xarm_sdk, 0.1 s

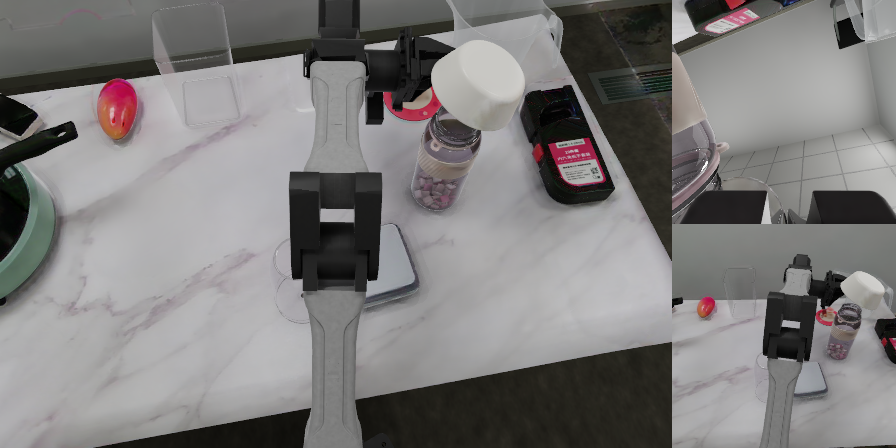R 364 -410 249, -46 -89 -6, 83 -46 31, 4. Camera -7 -1 804, 39 -22 -89, -49 -87 0
arm.set_servo_cartesian([364.4, -409.8, 248.9, 101.0, 71.4, -17.1])
arm.set_gripper_position(41)

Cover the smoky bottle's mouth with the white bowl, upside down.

arm.set_servo_cartesian([366.6, -409.3, 240.8, 100.6, 72.2, -17.6])
arm.set_gripper_position(0)
